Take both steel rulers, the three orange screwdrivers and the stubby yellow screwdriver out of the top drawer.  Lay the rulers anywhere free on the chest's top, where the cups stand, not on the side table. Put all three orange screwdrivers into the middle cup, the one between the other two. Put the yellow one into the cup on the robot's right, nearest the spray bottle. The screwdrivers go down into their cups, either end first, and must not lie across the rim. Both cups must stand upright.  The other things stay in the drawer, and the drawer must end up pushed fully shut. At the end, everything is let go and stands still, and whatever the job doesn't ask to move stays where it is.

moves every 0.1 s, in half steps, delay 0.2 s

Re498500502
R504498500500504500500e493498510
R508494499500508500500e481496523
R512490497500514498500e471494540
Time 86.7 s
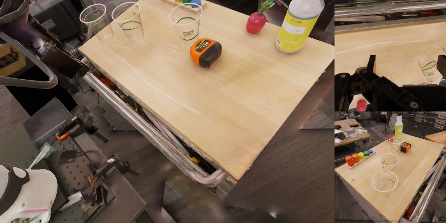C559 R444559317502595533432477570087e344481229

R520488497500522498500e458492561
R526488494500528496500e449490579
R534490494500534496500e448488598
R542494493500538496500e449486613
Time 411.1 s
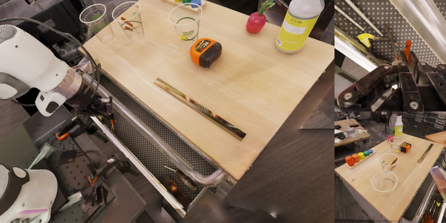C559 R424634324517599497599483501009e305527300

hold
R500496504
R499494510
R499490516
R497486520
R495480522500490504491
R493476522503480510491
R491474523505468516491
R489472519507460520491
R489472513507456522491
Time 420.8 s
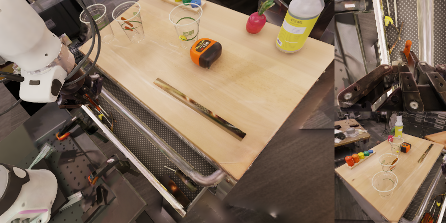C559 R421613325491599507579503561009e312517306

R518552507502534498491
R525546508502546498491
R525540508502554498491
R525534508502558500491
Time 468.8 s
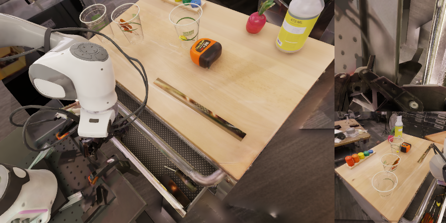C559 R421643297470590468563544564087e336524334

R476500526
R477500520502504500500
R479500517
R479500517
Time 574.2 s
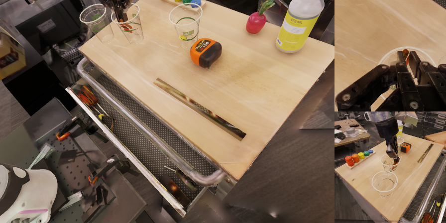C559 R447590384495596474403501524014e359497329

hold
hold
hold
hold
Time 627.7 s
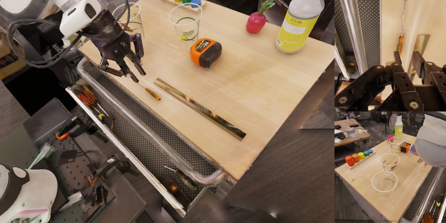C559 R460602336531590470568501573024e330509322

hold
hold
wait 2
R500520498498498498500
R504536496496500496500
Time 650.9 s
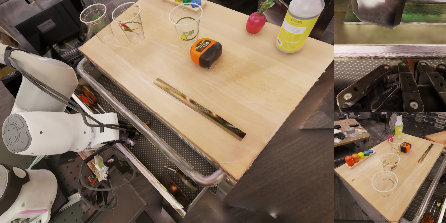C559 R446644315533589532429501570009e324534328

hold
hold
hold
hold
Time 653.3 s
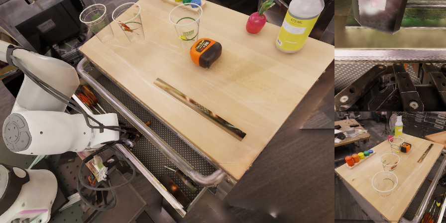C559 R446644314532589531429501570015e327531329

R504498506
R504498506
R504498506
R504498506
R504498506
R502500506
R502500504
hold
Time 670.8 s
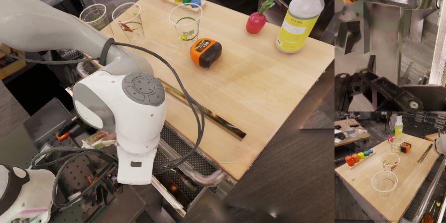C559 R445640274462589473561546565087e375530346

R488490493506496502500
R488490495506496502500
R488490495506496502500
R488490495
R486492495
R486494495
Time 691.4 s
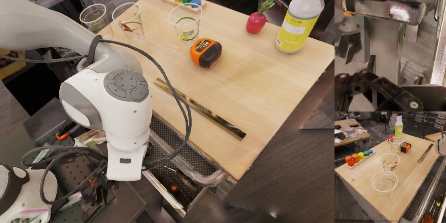C559 R442639276466591474562542566087e368528345

R508514505
R508514505
R508514505
R506512504
R504512504500498500500
R504510502498498502500
R502510502
R502510500496498504500
R500508498494498504500
R500508498494498504500
R498508496494498504500
R498508494494498504500
R496508494494498504500
R495508492494498504500
R493508490494498504500
R493508490494498504500
R493508490494498504500
R493508490494498504500
R493508490494498504500
R493508490494498504500
R493508490494498504500
R493508490494498504500
R493508490494498504500
R493508490494498504500
R493508490494498504500
R493508490494498504500
R493508490494498504500
R493508490494498504500
R493508490494498504500
R495508492494498504500
R496508494496498504500
R496508494
R498506496
R498506498
R498506498
R500506500498498504500
R500504500
R500504500
hold
hold
R500502500
hold
hold
R500500500
hold
R500498500
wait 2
R500496502
R500496502
R500496502
R500494502
R500494502
R500494502
R500492502
R502492502
R502492502
R502490502
R502490502
R502490502
R502488502
R502488502
R502488502
R500488502
R500490502
R500490502
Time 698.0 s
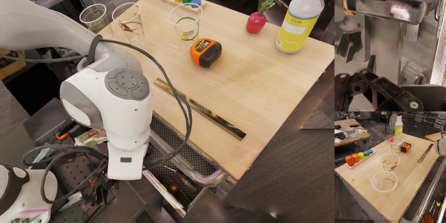C559 R442639276466590473561543567087e368528345

R500492504
R500492504
R500492504
R500492504
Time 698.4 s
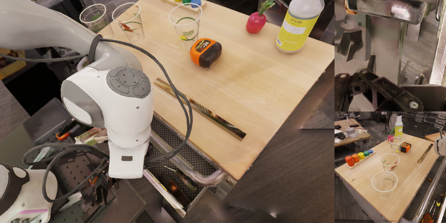C559 R442639276466590472560544567087e368528345

R500494502
R500496500
hold
hold
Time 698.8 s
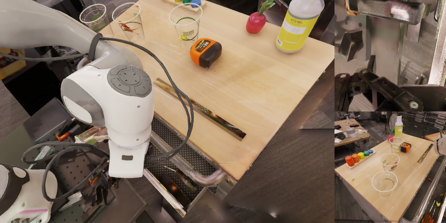C559 R442638277465590473560544567087e368528345

R500498500502502498500
R502500502504502496500
R502500504504502494500
R504502504504502494500
R504504506503500492500
R504506506505500492500
R505508508505500490500
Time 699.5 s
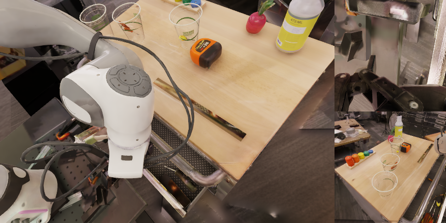C559 R443637277465590474561543566087e368527345

R507508510505500490500
R507508508503498490500
R507508508503498492500
R507510508503498492500
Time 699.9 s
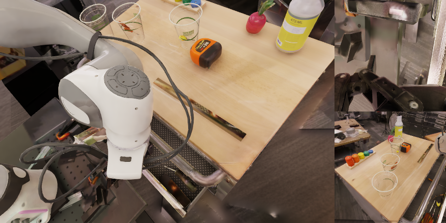C559 R443637277466591475562542566087e368527345

R505510508503498492500
R505510508503498492500
R507510508501496492500
R506508506502496494500
R504508506
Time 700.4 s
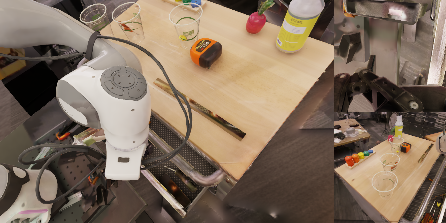C559 R443637277467591476564540566087e367527345

R502508502
R502508500
R502506498
R502504498
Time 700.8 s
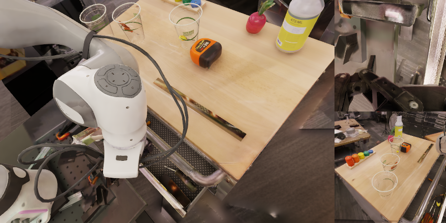C559 R443638278470592476564538567087e366527345

hold
hold
hold
hold
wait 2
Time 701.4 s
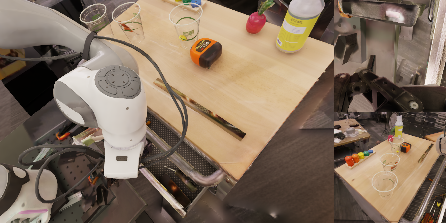C559 R443638278470592476563538567087e366527345

R502500504
R502500504
R502500504
hold
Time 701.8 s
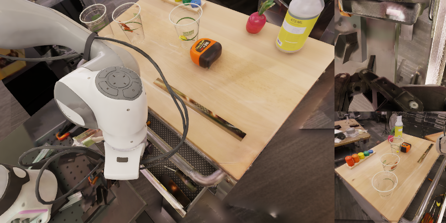C559 R443638278470592476564538567087e366527345

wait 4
R500500502502500494500
R504500506505502486500
R507498508507500480500
R502494506508500475500
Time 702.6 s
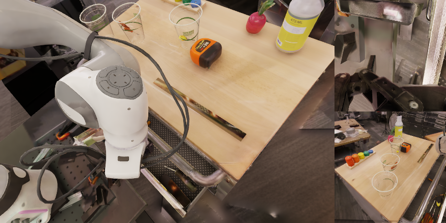C559 R445639279472593477564536567087e366527345

R501488508512498475500
R499484510515498477500
R499474510517498479500
R501464510519498481500
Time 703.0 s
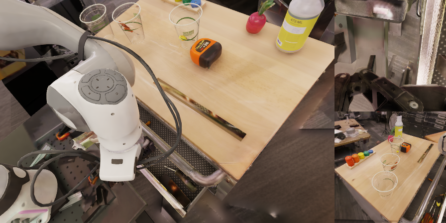C559 R446639280480596482568527568087e363526344

R503452510517498481500
R501444512517498483500
R499430510509498491500
R495420510502496498500
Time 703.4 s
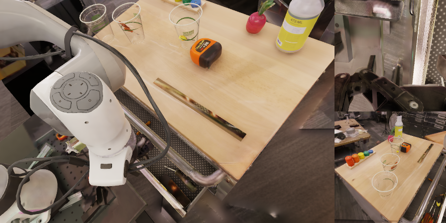C559 R448635281489599489570515569087e359522342

R491410509494496506500
R487406511493498510500
R483430511493502510500
R485456511496502506500
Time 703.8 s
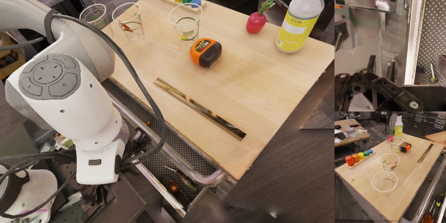C559 R450625281491599489569514571087e355518340

R485478509496502504500
R486488507
R486490505
R486490507
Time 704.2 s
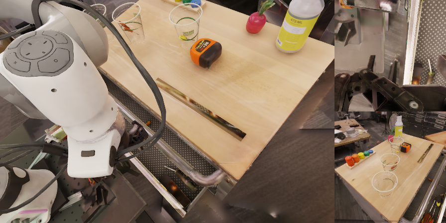C559 R450619282489599488568516571087e353516338

R490490507
R494490504
R498494500
R500496494
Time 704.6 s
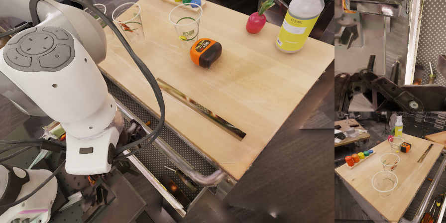C559 R448618283487598488569518571087e352516338

R499500492
R499500492
R500500494
hold
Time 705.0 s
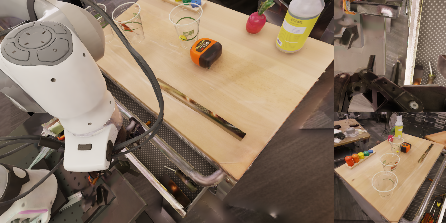C559 R448618283487598487569518570087e350517338

hold
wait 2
R501496516506482500491
R502490530510462497491
R503484542514446495485
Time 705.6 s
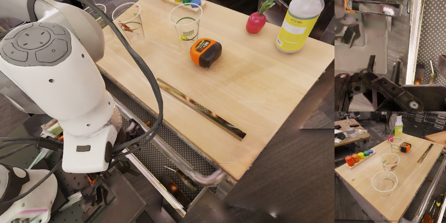C559 R448617282488598486568518571085e349517337

R501480550516436493492
R499482552518434493486
R499486550520432493492
R501492548519432491486
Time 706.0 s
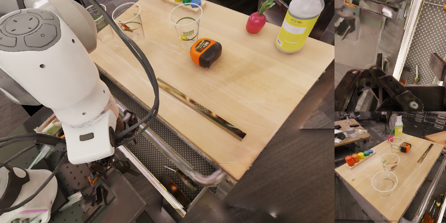C559 R448615287491599488550515585068e345516335

R501496546521434491492
R501504544519434489488
R499508542517434487493e470468464
R497516540515434485490e464474462
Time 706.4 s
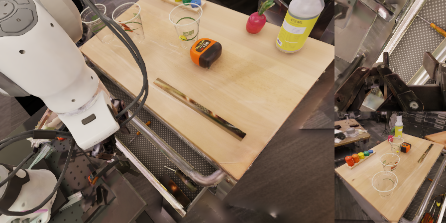C559 R448613295497600494516506599052e338515331

R494520538513434481495
R492528533511434479491
R488534529509434477495
R486538525507434478491
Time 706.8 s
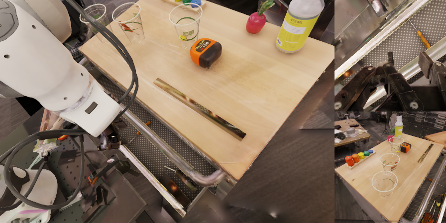C559 R447614300504600501488500599041e333514327

R486538525507434478495
R487540523507438478491
R489542521507440478500
R491544517509452479494
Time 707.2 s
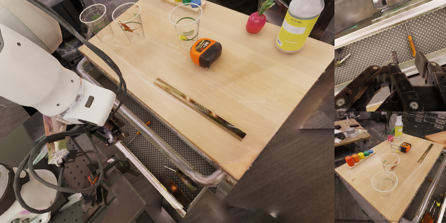C559 R445618305512599507456499590031e326515322

R493544512511462479500
R495544510511470481495
R495544508511474481500e522476507
R501546508511482481500e531476514
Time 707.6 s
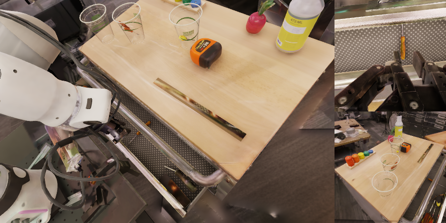C559 R443624309518597516436499577024e324516321

R507548508513488481500
R510552507513494483500
R514552507513496483500
R519552511511498485500
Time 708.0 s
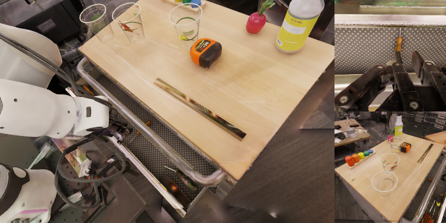C559 R443630311524594525428500570022e324517322

R521550515509498487500e559500546
R523548517507500490500e559502546
R525548518507500490500
R521536513505500492500
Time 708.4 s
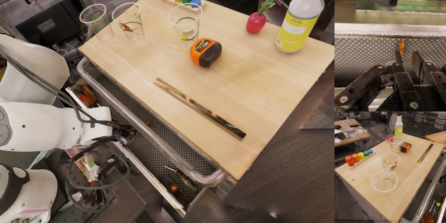C559 R444636313529590531427500568022e328520326

R515524509502500494500
R510514503
R508510503
R506508500
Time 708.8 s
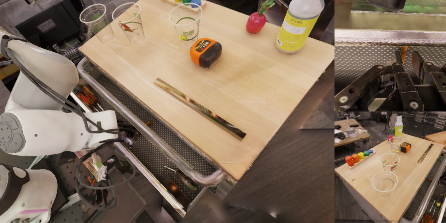C559 R446640314531589534427500568022e332521330

R506508500
R508506497
R508504497
R506502500
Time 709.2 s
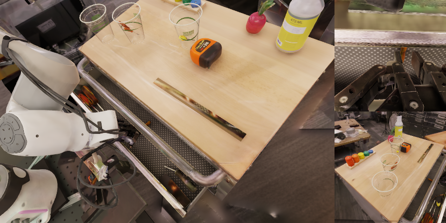C559 R446641315532588534427500568022e333521331

hold
hold
hold
R496500500
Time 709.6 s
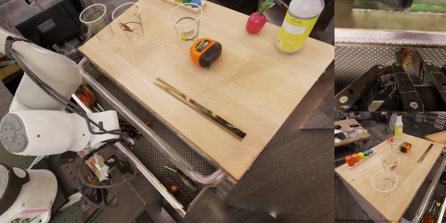C559 R448641315533588533427502568022e334521331

R496500500
R496500500
R496500500
R496498500
R496498500
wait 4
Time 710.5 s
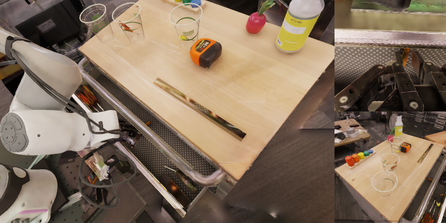C559 R447641315533588533427502568022e334521331

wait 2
R498504498
R498508498500500502500
R496512498
R496518496e521494511
R498516498e521494511
R500514498
R502510502
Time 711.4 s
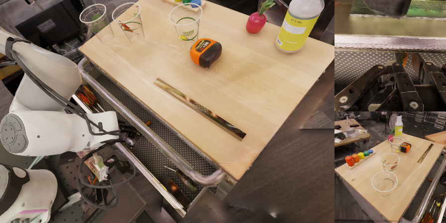C559 R446642314533589533427502568022e334521331

R502508504
R502508506
R502508506
R504506504
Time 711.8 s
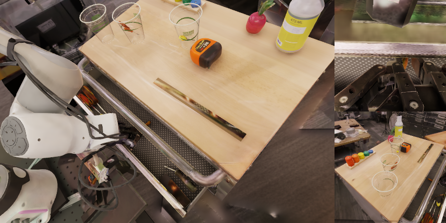C559 R446643314532589533427501568022e336520332

R504504504
R504502502
hold
hold
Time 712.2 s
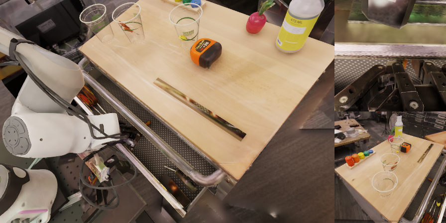C559 R446644314532589533427501568022e337520332

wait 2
R500502498
R500504496
R500504498
Re506496502
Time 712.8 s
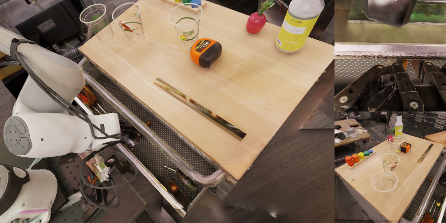C559 R446644314532589533427501568022e337520333

Re506496502
R504500498
hold
hold
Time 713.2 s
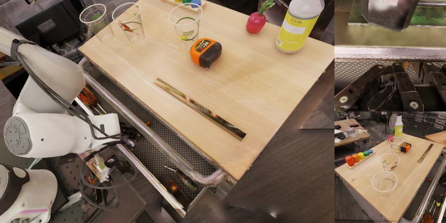C559 R446644314532589533427501568022e337520333

hold
hold
R498500502500502500478
R498500502500502500478
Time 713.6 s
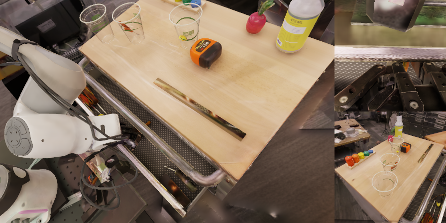C559 R447644314532589533427501568022e338520333

R498500502500502502481
R498500502500500502490
R498498500500500502491
R498498500500500502491
